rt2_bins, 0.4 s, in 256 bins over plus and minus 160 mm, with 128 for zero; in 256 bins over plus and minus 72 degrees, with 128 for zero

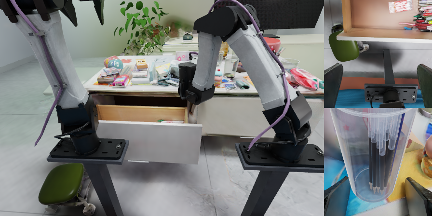R 425 -94 485, 92 -40 -4, -40 -92 4, 61. L 276 305 777, 48 0 -87, 1 -100 0, 87. Camera -320 11 819, 84 9 -54, 8 -100 -4

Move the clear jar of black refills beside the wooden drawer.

0 128 128 128 128 128 128 86 128 128 128 128 128 128 0
